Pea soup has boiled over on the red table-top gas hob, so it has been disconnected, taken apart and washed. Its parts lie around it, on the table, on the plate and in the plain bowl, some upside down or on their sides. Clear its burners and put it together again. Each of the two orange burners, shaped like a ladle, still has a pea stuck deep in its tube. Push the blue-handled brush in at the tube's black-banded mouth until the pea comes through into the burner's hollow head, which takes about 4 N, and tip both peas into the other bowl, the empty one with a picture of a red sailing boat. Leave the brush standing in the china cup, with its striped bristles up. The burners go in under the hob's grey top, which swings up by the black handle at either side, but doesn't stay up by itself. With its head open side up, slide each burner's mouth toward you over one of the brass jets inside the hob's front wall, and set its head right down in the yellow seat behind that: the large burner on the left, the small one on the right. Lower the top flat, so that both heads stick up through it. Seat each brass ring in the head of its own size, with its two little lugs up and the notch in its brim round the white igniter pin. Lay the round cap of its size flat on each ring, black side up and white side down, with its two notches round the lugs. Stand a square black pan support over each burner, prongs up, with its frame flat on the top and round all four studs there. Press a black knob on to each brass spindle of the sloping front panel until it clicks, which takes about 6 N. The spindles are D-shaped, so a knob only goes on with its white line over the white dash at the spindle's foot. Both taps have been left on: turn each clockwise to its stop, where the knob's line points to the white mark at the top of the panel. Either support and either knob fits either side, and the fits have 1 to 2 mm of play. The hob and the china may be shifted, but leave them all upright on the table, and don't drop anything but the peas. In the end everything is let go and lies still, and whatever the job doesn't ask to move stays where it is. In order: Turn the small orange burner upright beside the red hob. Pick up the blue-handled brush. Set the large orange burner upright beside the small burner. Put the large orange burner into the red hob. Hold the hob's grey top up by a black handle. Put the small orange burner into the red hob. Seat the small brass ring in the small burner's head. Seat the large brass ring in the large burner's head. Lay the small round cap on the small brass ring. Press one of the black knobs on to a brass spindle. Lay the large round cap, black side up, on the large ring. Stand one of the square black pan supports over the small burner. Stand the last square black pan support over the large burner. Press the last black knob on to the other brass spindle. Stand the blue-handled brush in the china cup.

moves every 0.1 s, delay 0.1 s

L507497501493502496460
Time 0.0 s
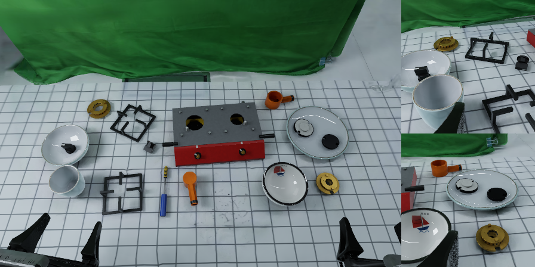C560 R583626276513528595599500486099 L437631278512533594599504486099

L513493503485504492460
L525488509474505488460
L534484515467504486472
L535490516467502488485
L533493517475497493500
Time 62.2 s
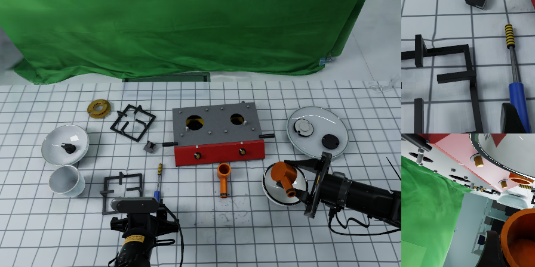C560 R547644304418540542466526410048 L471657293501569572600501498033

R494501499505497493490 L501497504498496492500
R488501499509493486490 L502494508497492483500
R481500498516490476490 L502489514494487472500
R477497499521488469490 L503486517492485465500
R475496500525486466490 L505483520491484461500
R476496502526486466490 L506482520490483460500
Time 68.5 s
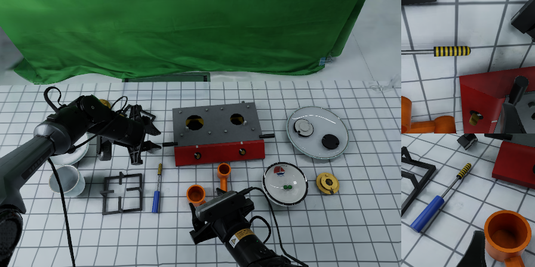C560 R502645293455557569586504551065 L472650329553583518491484598033

R509514492494477489500
R509515494495482488500
R508515495495486488500
R506510497497492492500
R503505499498496496500
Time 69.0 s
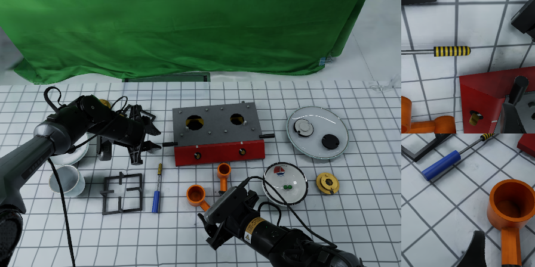C560 R505651290449568553570497571065 L472650329553583518491484598033

hold
R499499502
R499499502
R499499503
R499499502
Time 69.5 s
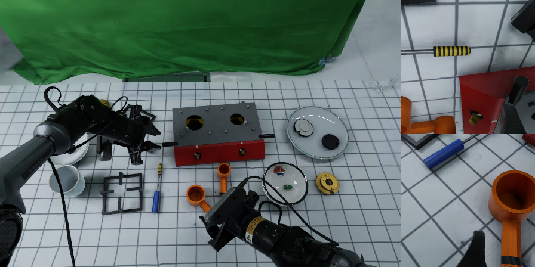C560 R505651290449568552569497572065 L472650329553583518491484598033

R500499502
hold
hold
hold
hold
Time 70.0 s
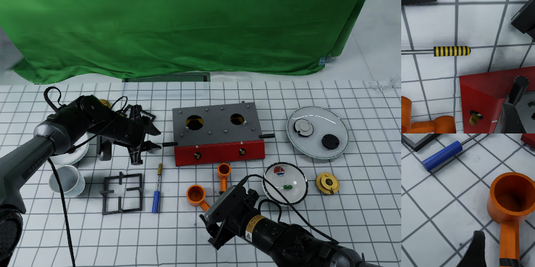C560 R505651290449568552569497572065 L472650329553583518491484598033

R489504511500501500500
R478508521500502501500
R475519524
R477528522
R483527518
R486523514
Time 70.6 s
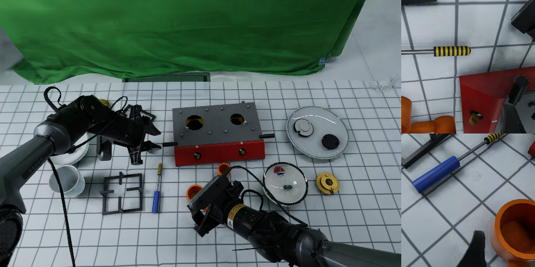C560 R497658298450569552571498571065 L472650329553583518491484598033

R492514508
R495507504
R498503502
R499502502
R499502502
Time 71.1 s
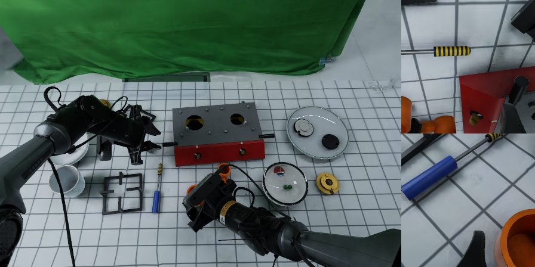C560 R495661300450568553571498571065 L472650329553583518491484598033

R499502501
R499502501
hold
hold
hold
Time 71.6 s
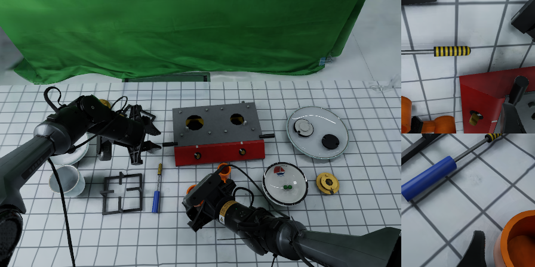C560 R494661301449568553571498571065 L472650329553583518491484598033

hold
R500500500501500500460
R500500500500500500460
R500500500500500500460
R501500499500500499460
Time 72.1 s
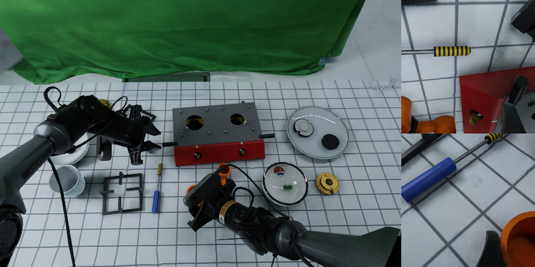C560 R494661301449568553571498571048 L472650329553583518491484598033

R501500499500500499460
R500500499500499499460
hold
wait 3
L508512503
L516524506
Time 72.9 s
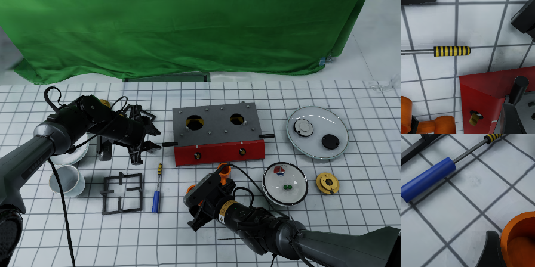C560 R494661301449568553571497570048 L472650329554583518491485598033

L517529507
L517528508
L511518506
L506509504
L504503503
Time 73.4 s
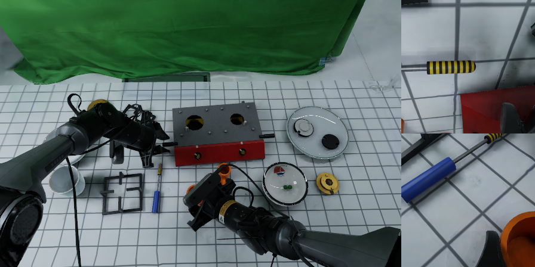C560 R494661301449568553571497571048 L476659330554583517491486599033

L503502503
L503502502
L503502502
L502501502
hold
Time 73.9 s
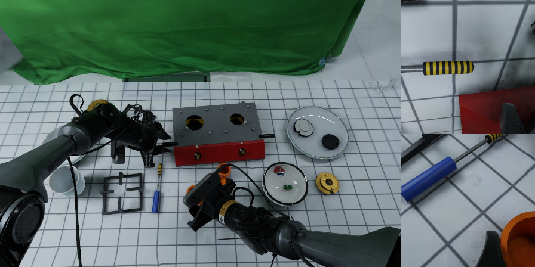C560 R494661301449568553571497571048 L477660331553583517491485599033

hold
hold
hold
L500499501501500500467
L500499501501500500467
L500499500500500500482
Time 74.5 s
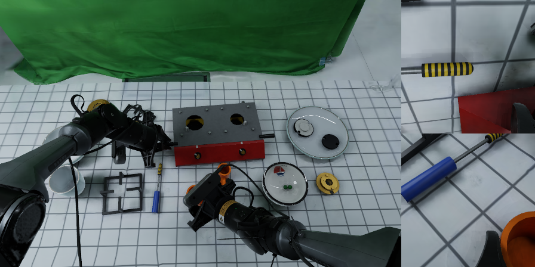C560 R494661301449568553571497571048 L477660331553583518491485598012

L500500499500500500489
L500500499500500500489
L500500499500500500489
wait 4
L500485502502500500490
L499470504504500501490
L498456511506500501490
L497447519507500501490
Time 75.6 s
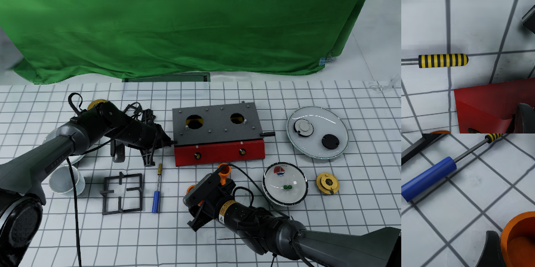C560 R494661301449568553571497571048 L477654332553582520491482598012

L496447528508500501490
L495450534509500501490
L495455541509500501490
L494463544508500501490
L495476538505500501490
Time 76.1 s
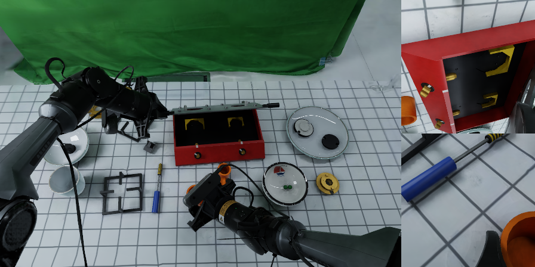C560 R494661301449568553571497571048 L476635347553580529492471595012

L496485531504500501490
L497492517
L498497507
L498499502
L498499501
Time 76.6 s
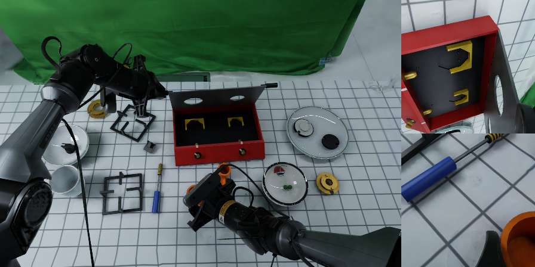C560 R494661301449568553571497571048 L475632354552579532492467594012

L498499501
L499499501
L499499501
L498499501
hold
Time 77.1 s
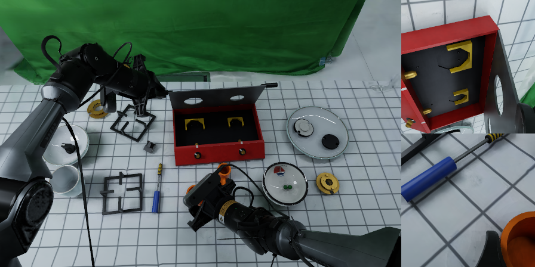C560 R494661301449568553571497571048 L475632354552579532492468594012

hold
hold
R498487502499501501490
R496473503
R486469511496502503490
R476468520494503505490
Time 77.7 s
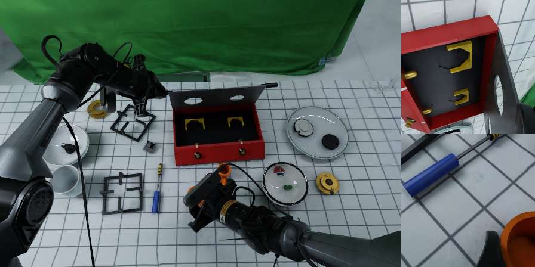C560 R494658300451571550570498571048 L475632354552579531492468594012

R475473534493508505490
R480478543494512503490
R488487544495513501490
R496492540499514500490
R500492548502518498490
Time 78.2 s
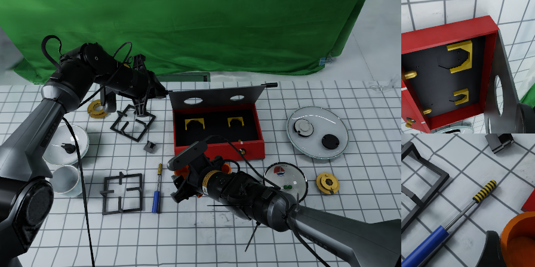C560 R488651314455574550578505562048 L475632354552579531492468594012

R504489562505524498490
R508486574508528499490
R514481577512530501490
R517478577514530503490
R516485568516526505490
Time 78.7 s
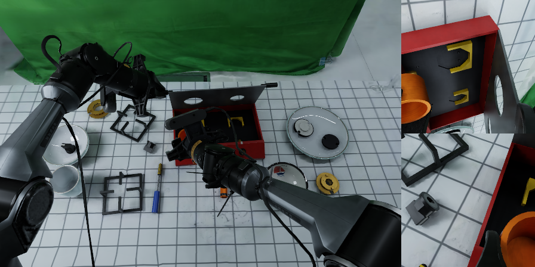C560 R492647342480568571595496531048 L475632354552579531492468594012

R514493559515522505490
R508510540510513505490
R503521525506507503490
R500523512503503502490
R498520507502502502490
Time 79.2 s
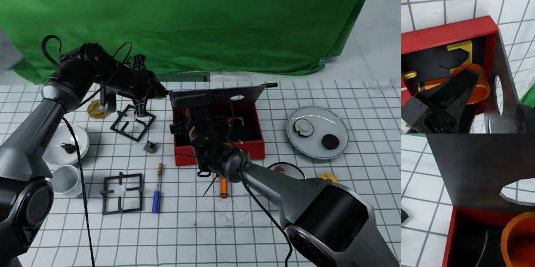C560 R496652356491558581599495514048 L475632354552579531492468594012

R496512503501501503490
R496508499
R496504499
R497501500
R497500501
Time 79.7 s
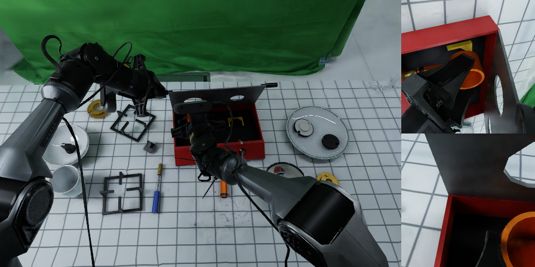C560 R496656356491557581599496513048 L475632354552579531492468594012

R497499501
R497499501
R497499501
R497499501
R498499501
R498499501
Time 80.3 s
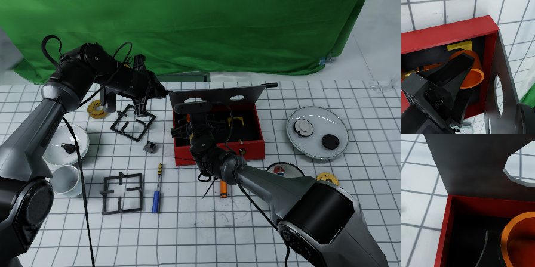C560 R496656356491557581599497513048 L475632354552579531492468594012

R498499501
R498499500
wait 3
R500498499
R499498498
R499499496500499499490
R499499495
R500499493
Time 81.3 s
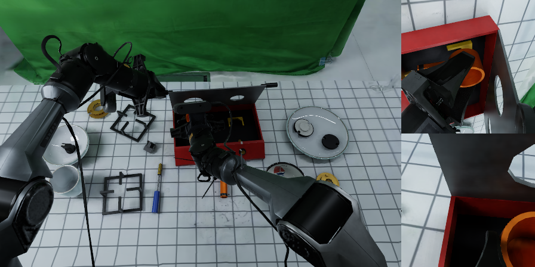C560 R495656356491557582599497514048 L475632354552579531492468594012

R501500491499499499490
R501501490
R502501491498499498490
R502500493
R501500494
